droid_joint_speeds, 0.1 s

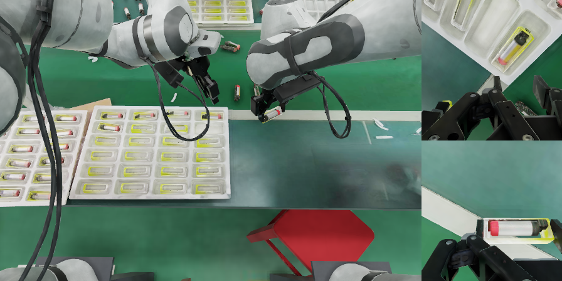R joints 9 25 11 -118 -9 127 -1, 493 -183 61, -22 -12 -97, -48 88 0, 76. L joints -23 31 -5 -106 -27 132 50, 537 9 91, -18 -33 -92, 80 50 -34, 42. Camera 71 1 714, 45 1 -89, 2 -100 0

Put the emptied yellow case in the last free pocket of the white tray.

[-0.16, -0.17, 0.04, -0.42, -0.09, 0.83, -0.42, 0.59, 0.08, 0.21, -0.08, 0.30, -0.29, -0.09, -0.24, 0.53]
